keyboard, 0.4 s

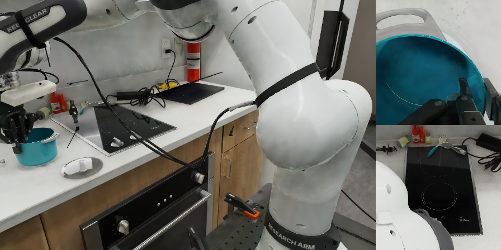R -463 329 615, 2 100 -1, -25 -1 -97, 16. Camera 587, 0 39 92, 100 0 0

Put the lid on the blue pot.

> d1 r24 w1 z26
